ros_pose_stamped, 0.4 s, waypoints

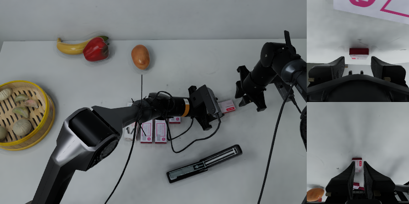R 380 -235 55, -5 15 -99, -95 -30 0, 22. L 362 -160 30, 23 -81 -54, 96 29 -1, 49. Camera 3 2 830, 43 4 -90, 3 -100 -3
right_pose: {position: {x: 0.3799, y: -0.2351, z: 0.0545}, orientation: {x: -0.805, y: 0.588, z: 0.064, w: 0.044}}
right_gripper: {position: 0.0224}
left_pose: {position: {x: 0.3621, y: -0.1601, z: 0.0303}, orientation: {x: 0.521, y: 0.705, z: -0.292, w: 0.381}}
left_gripper: {position: 0.0494}

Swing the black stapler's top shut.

right_pose: {position: {x: 0.3325, y: -0.2479, z: 0.0895}, orientation: {x: -0.806, y: 0.587, z: 0.062, w: 0.046}}
right_gripper: {position: 0.0443}
left_pose: {position: {x: 0.3283, y: -0.1293, z: 0.0667}, orientation: {x: 0.520, y: 0.707, z: -0.289, w: 0.383}}
left_gripper: {position: 0.0498}
